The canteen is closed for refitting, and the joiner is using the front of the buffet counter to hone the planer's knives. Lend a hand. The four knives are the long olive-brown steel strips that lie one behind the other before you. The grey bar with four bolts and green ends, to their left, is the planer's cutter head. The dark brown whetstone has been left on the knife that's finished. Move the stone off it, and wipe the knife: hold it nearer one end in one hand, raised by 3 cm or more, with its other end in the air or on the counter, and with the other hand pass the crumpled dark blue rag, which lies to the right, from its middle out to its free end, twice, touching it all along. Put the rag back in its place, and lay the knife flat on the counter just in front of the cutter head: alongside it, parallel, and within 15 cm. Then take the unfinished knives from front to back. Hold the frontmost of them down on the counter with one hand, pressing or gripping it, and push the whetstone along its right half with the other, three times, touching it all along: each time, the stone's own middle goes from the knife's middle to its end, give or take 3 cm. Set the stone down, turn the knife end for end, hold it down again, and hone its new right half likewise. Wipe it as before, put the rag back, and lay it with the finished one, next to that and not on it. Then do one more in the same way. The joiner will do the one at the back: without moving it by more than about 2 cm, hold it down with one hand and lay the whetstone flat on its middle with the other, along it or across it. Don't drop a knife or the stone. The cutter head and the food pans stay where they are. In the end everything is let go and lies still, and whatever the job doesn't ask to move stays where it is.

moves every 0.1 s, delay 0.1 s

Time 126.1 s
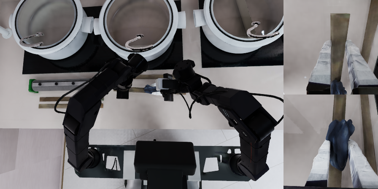C579 R494699287413550501500497600027 L458696288477597501503500600021

R564525498496503496490
R563524498496502497490
R562524498495503497490
R557522497495503492490
R551520496495503487490
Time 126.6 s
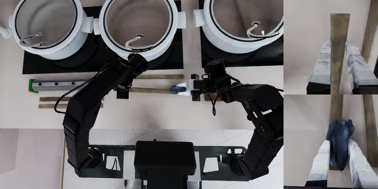C579 R522705287414551502500495600027 L458696288477597501503500600021

R539516497495503486490
R531515498495503486490
R520513498496503490490
R512512498496503494490
R508511498497502496490
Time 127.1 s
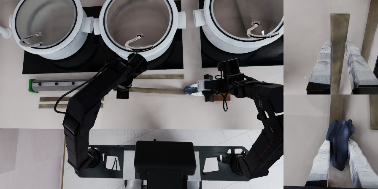C579 R531707287421562502500497600027 L458696288477597501503500600021

R508511498497502496490
R508511498496502496490
R508511498496502496490
R507510498497502497490
R506510497497501497490
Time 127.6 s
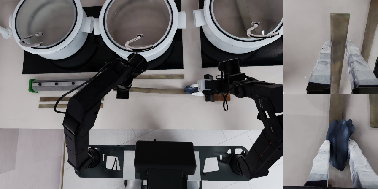C579 R532707287422562502501497600027 L458696288477597501503500600021

R506510497497501497490
R506510498497501497490
R506510498497502497490
R505510497497502497490
R505510497497501497490
R505510497497501497490
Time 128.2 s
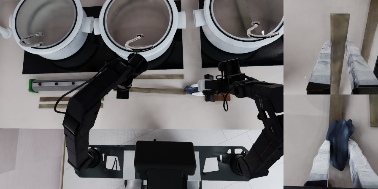C579 R532707287422562503501497600027 L458696288477597501503500600021

R505510497497501497490
R505510497497501497490
R505501497497501497490
R505491497497501497490
R514475500498503497490 L496506498499500492490
R519459505500505499490 L493511496499500484490
R540467513503510498490 L486508473500497486490
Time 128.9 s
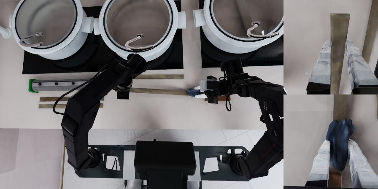C579 R536703284425566500504504600027 L459698288485599500505501600021

R557486515503514497490 L482502453501496490490
R567499513500518497490 L484496438501498493490
R566500512500518498490 L485494437502498495490
R565501511500517498490 L466495455502500496490
R565503512500517499490 L446498472501501497490
